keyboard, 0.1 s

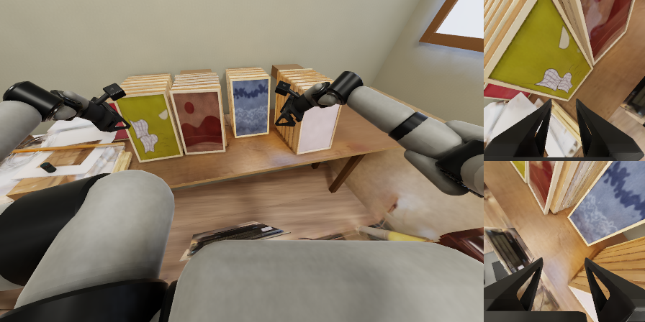R 158 322 563, -53 74 42, 38 -23 89, 71. L -437 310 501, 15 75 64, 74 34 -57, 40. Base. Camera 557, 0 71 70, 100 0 0

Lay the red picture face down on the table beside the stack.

R> a8 r7 i1 q2 L> d11 r4 w5 e2 j1 x3
